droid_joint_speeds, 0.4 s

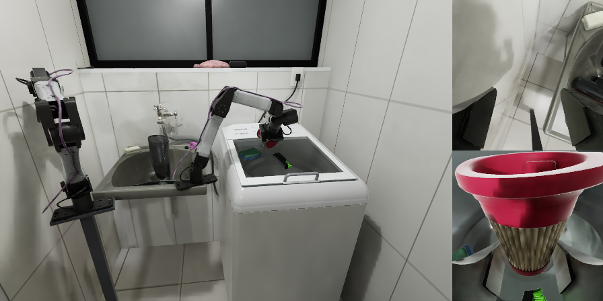R joints -104 112 96 -63 -47 -80, -2 -650 136, 67 -30 -68, -35 -93 7, 57. L joints 15 59 74 -50 13 9, 280 274 293, 82 0 -57, 0 -100 0, 87. Camera -873 43 535, 83 -41 -38, -45 -90 0

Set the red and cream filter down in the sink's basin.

[-0.09, 0.03, 0.38, -0.46, -0.02, -0.15, 0.81, 0.00, 0.00, 0.00, 0.00, 0.00, 0.00, 0.00]
